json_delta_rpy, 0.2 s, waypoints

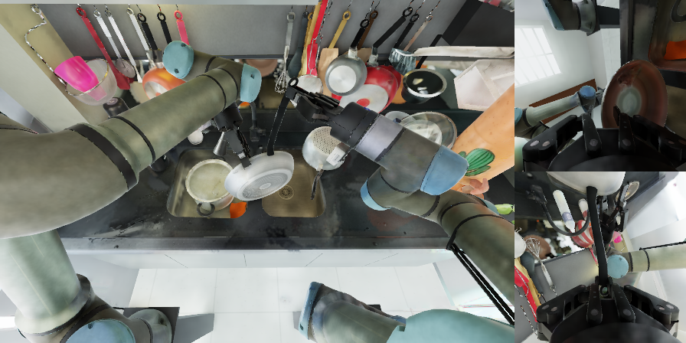R 470 -90 480, 68 74 2, -69 62 37, 20. L 421 16 283, -78 -41 -47, 57 -16 -80, 45. Camera 79 0 758, 55 -2 -83, -1 -100 2

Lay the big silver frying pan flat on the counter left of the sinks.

{"right": {"position": {"x": 0.1, "y": 0.0, "z": 0.0}, "rotation": {"roll": -0.1, "pitch": 0.0, "yaw": 0.1}, "grip": 0.00}, "left": {"position": {"x": -3.4, "y": -0.7, "z": 0.1}, "rotation": {"roll": -0.1, "pitch": -0.1, "yaw": 0.0}}}
